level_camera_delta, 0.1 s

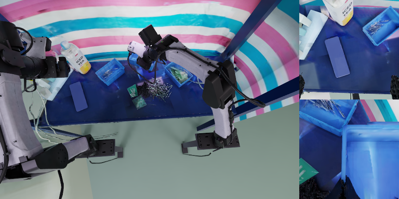R -56 671 428, -52 83 19, 35 0 94, 2. L -347 487 282, -4 89 45, 100 1 8, 94. Camera 798, 0 95 32, 100 0 0

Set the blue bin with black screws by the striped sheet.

R502506501499501498498
